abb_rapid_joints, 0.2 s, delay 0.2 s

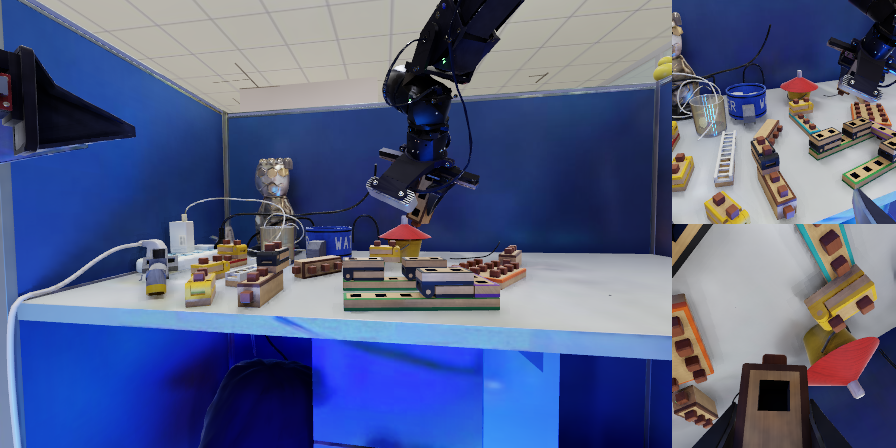R joints 23 109 89 -34 19 -117, 482 -167 133, 60 -9 -79, 60 70 38, 32. L joints -19 3 2 2 14 1, 217 190 193, 85 -53 1, -53 -85 0, 88. Camera -54 -23 124, 100 1 -4, 1 -100 -1
T_ROB_R: MoveAbsJ [23.1,109.3,88.9,-33.8,19.2,-116.7], vmax, fine, tool0;
T_ROB_R: g_MoveTo 32.3;
T_ROB_L: MoveAbsJ [-18.5,2.8,2.4,2.1,14.1,1.3], vmax, fine, tool0;
T_ROB_L: g_MoveTo 87.8;

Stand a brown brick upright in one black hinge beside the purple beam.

T_ROB_R: MoveAbsJ [24.5,107.4,86.4,-36.1,17.1,-133.7], vmax, fine, tool0;
T_ROB_R: g_MoveTo 17.1;
